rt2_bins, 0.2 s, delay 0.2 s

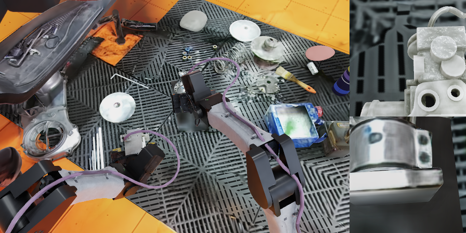R 527 -54 83, 64 12 -76, 20 -98 2, 93. L 353 132 33, 77 21 -60, 25 -97 -2, 94. Camera -2 -22 854, 51 3 -86, 6 -100 0

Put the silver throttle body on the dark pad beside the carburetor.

0 116 113 135 128 129 129 0 128 128 127 128 128 128 0
